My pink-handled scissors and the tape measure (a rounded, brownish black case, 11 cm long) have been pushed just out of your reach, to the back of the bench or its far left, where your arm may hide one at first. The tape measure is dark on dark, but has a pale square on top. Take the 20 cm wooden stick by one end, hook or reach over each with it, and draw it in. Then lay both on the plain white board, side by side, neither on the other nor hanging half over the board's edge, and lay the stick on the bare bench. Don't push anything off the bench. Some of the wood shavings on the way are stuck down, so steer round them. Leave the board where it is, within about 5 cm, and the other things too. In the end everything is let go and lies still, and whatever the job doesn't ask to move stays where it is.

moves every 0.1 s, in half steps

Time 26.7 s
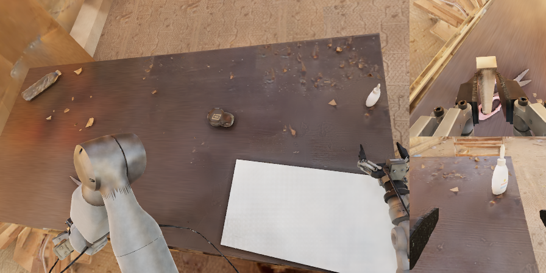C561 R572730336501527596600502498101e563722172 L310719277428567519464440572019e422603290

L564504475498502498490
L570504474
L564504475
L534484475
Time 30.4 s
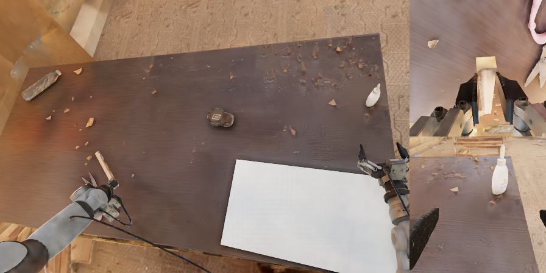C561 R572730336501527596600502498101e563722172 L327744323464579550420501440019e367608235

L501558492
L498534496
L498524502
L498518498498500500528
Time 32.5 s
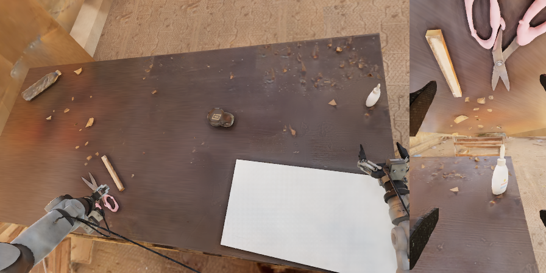C561 R572730336501527596600502498101e563722172 L315737310466583544421501438100e372599234

L481498482498498498500
L485498487
L485496491
L487498489498498500500
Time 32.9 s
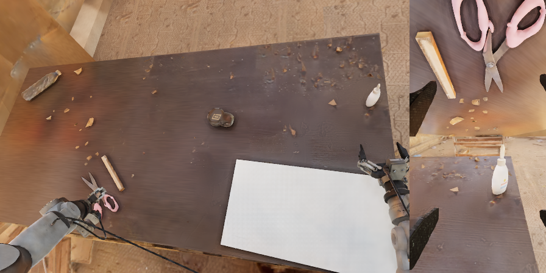C561 R572730336501527596600502498101e563722172 L313737307466584543422501438100e372599234

L487500489
L487498491
L491500491498500498500
L494500496
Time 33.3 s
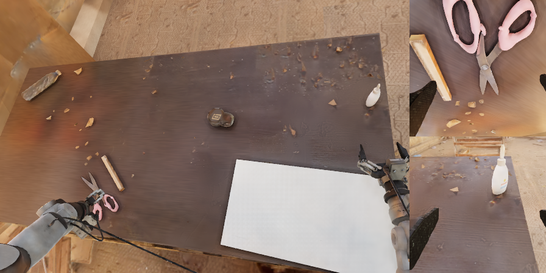C561 R572730336501527596600502498101e563722172 L311737305467584542422501437100e372599234

L494498500
hold
hold
hold
L484518519500500500460
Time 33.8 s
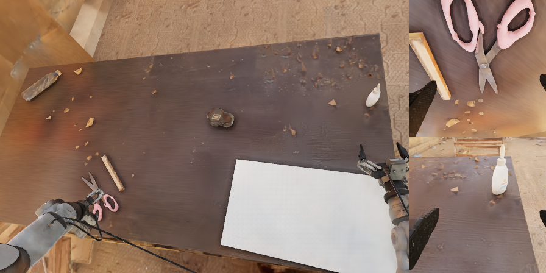C561 R572730336501527596600502498101e563722172 L310737306467585542422501437096e371600234

L471536536500502500460
L473532534502502500462
L467530535502500500481
L464538543500502500492
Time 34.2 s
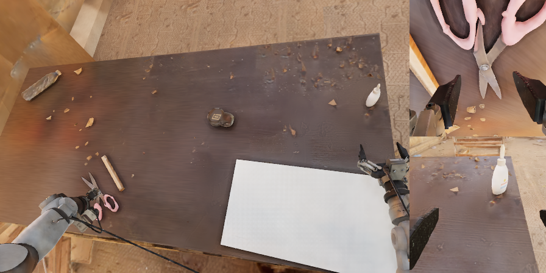C561 R572730336501527596600502498101e563722172 L305745312468585542421501439054e366611234

L471528534
L478528526
L480540524
L489542513
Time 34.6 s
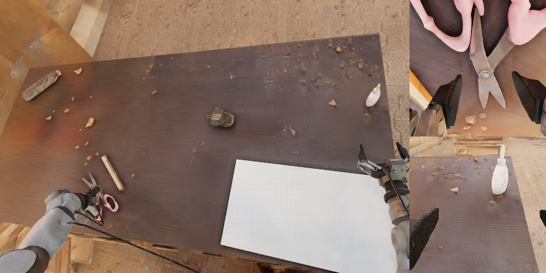C561 R572730336501527596600502498101e563722172 L301753317468585542420500440053e362625231

L493526509
L498508506502500500460
L500502502502498500460
L500498502500500500460
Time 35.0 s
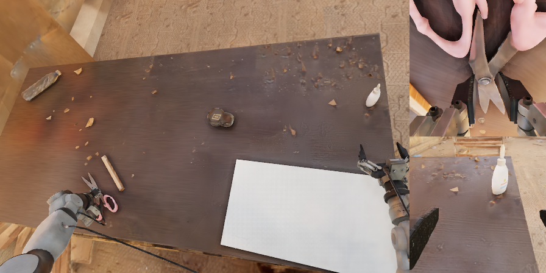C561 R572730336501527596600502498101e563722172 L300755318468584543421501439022e361630230

L502500500500500500477
L502500502500500500480
L502500500500500500481
L502500502500500500481
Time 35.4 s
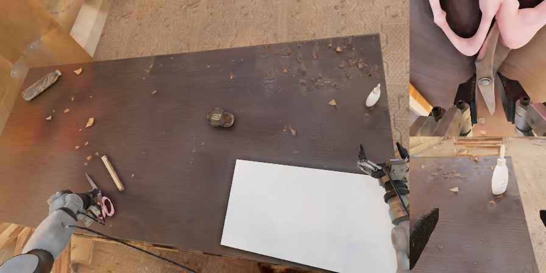C561 R572730336501527596600502498101e563722172 L300755318468584543421501439021e361628230

L504468500
L510436501
L518410501
L533410495
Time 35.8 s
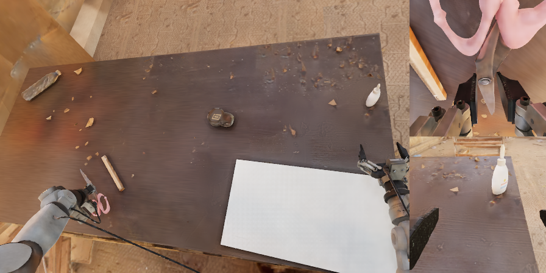C561 R572730336501527596600502498101e563722172 L303742318467584543421501439021e365615235

L525450492
L510486495
L504506494
hold
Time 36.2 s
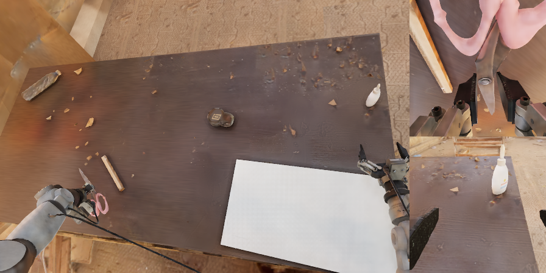C561 R572730336501527596600502498101e563722172 L305738317468585542421500439021e368607236

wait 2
L507496511502504500490e502498502
L533486537502516502490e507490509
L573474570500532506490e514480521
L618464604499546508490e523470532
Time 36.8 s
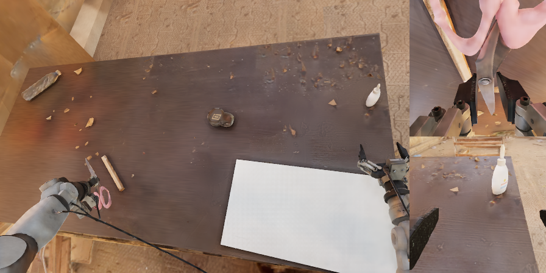C561 R572730336501527596600502498101e563722172 L315734327472583547412497452021e370605238

L668462624499562508490e530466545
L720468630499576508490e540466555
L769480618498586506490e547468566
L816496592494594505490e552472574
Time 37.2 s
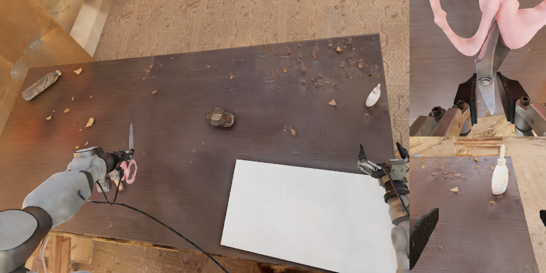C561 R572730336501527596600502498101e563722172 L361727352496583556401491507021e378598249

L699506542494558503490e532486547
L721514516494562500490e536492549
L796528488492590503490e553494569
L734516487494564498490e540494551
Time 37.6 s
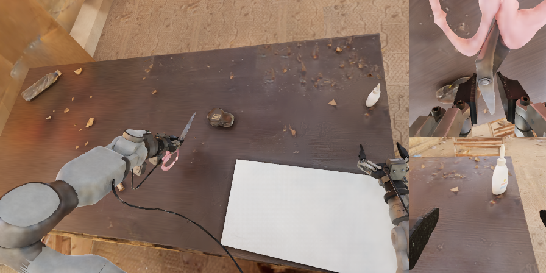C561 R572730336501527596600502498101e563722172 L412729356522585548418490556021e387596261

L723524448492564497490e540502549
L775536402490588501490e555510567
L717520421492562495490e542506550
L685520401492558495490e538512545
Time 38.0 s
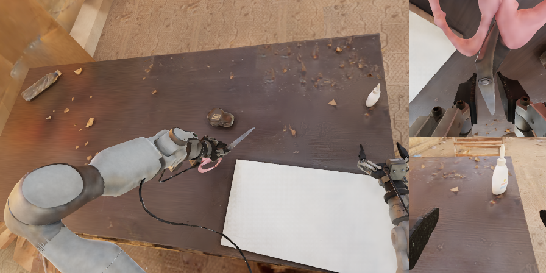C561 R572730336501527596600502498101e563722172 L455734342541587529453493588021e396597271

L706526358492578495490e550520554
L733518320489584489490e557524561
L670512337491568491490e546526548
L617506373493550493490e535522535
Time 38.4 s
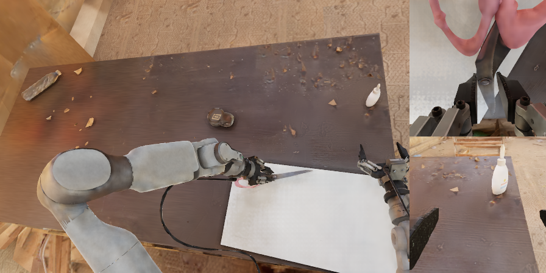C561 R572730336501527596600502498101e563722172 L493737312553585499503499600021e404601280

L567502421494530496490e520514522
L527500466498512498490e509506509
L505502490
L500502496
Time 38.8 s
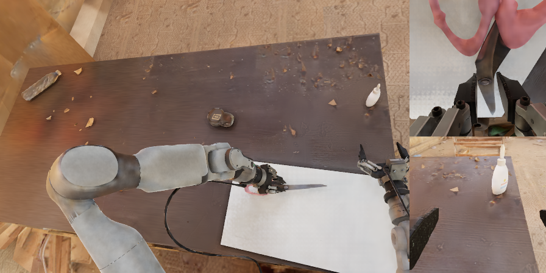C561 R572730336501527596600502498101e563722172 L499737305554584494511500599021e407603283

hold
hold
L500520498
L500540498
L498552498
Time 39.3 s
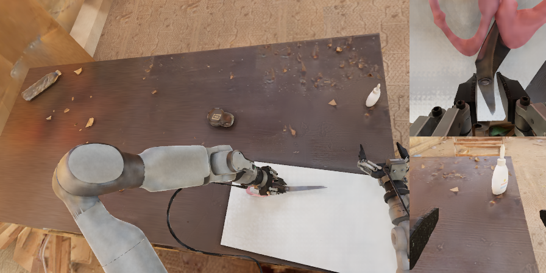C561 R572730336501527596600502498101e563722172 L499741304554584494512500599021e408605285

L498552500
L498542500
L496534502
L498518502500500502531
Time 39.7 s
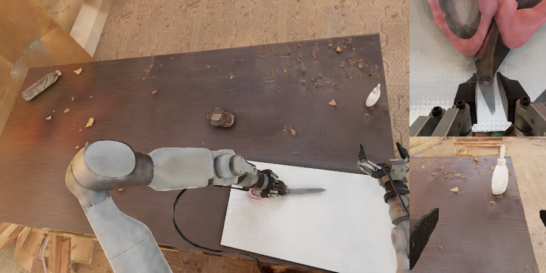C561 R572730336501527596600502498101e563722172 L499749304554584493512500599022e410610288

L498508502500500502531
L500502502500500500525
L498502504500498500508
L498502502
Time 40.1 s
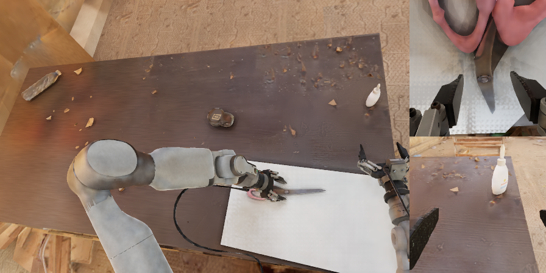C561 R572730336501527596600502498101e563722172 L499749304553584493512500599050e410610288

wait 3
L500470500
L500438500
L504410502500502498540
L504402502500502498540
